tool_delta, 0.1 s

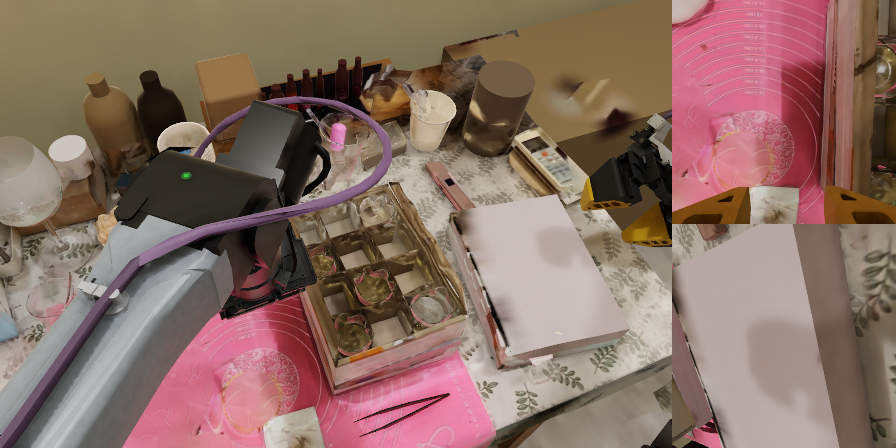R 359 590 428, -62 78 8, 78 62 -6, 92. L -80 499 280, -6 94 34, 94 -6 35, 26. Camera 693, 0 82 58, 100 0 0

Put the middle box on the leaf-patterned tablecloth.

R492489482500497503501 L494491492501497502501
